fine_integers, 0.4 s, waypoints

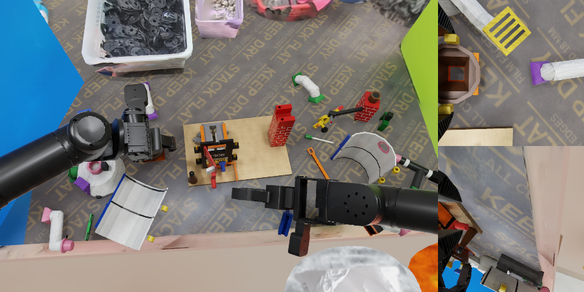R 395 -52 52, 26 78 -56, -23 62 75, 35. L 518 183 47, 26 3 -97, 13 -99 0, 89. Camera 146 3 873, 42 0 -91, 0 -100 0
39513,-5165,5237,-1309,25115,12382,3464,51829,18286,4680,-30907,-2046,-4072,8879

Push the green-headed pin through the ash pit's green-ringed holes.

42313,-11401,5531,-6776,26459,9271,3616,51823,18296,4676,-30902,-2052,-4050,4803
